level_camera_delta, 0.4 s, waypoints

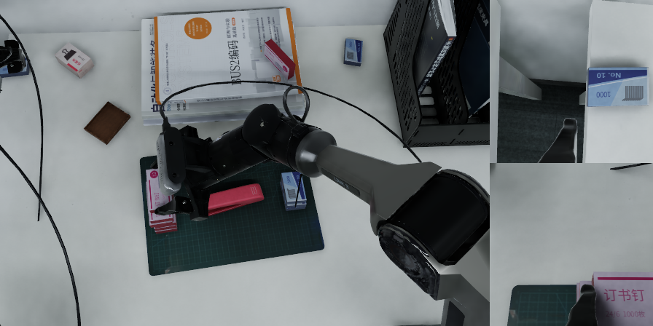R -125 741 263, -74 66 -11, -14 0 99, 68. L -443 775 513, -6 87 49, 99 -1 13, 79. Camera 854, 0 93 38, 100 0 0

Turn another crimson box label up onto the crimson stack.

R494520490501501501494 L495545525500500500501
